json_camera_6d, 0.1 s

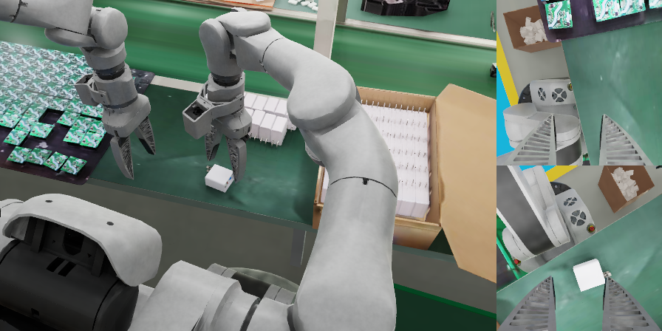R -52 0 1172, -4 69 72, -69 -54 48, 79. L -237 -10 1160, 8 70 71, 46 -66 59, 71. Camera 949, 0 -67 -75
{"right": {"position": [-0.052, 0.000, 1.172], "rotation": [-0.721, 0.480, -0.500, -0.692, -0.540, 0.480], "gripper": 0.079}, "left": {"position": [-0.237, -0.010, 1.160], "rotation": [-0.885, -0.276, 0.376, 0.458, -0.661, 0.594], "gripper": 0.071}}

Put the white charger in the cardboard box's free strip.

{"right": {"position": [-0.057, 0.000, 1.174], "rotation": [-0.619, 0.592, -0.516, -0.785, -0.459, 0.416], "gripper": 0.080}, "left": {"position": [-0.237, -0.010, 1.160], "rotation": [-0.885, -0.276, 0.375, 0.458, -0.662, 0.593], "gripper": 0.072}}
